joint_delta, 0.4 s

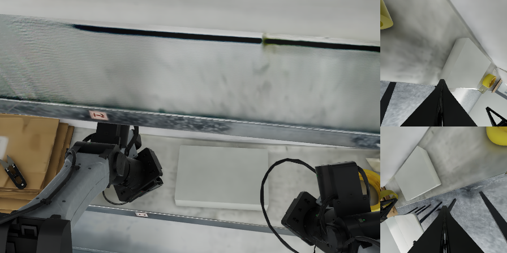R joints 15 76 48 -37 -12 45, 283 -122 107, 36 31 -88, -38 -82 -44, 0. L joints -2 99 61 -35 23 -35, 359 156 66, 27 -39 -88, 43 -77 47, 0. Camera -5 10 899, 52 9 -85, 10 -99 -5

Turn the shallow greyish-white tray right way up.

R475648587558449544500 L503570542533539475500
